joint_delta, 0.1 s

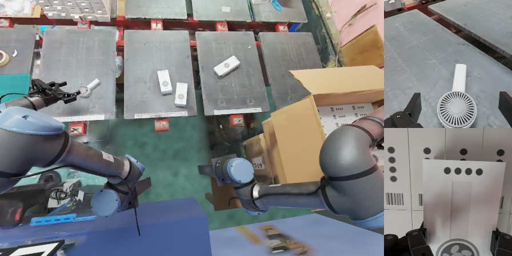R joints -167 -111 -72 -87 90 18, 15 -961 280, 0 0 -100, -99 11 0, 62. L joints -43 -116 -113 -44 33 94, 620 456 100, 59 -59 -55, -71 -70 0, 88. Camera 79 3 986, 21 -15 -97, -22 -97 11

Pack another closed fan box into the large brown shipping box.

R502499500500497502525
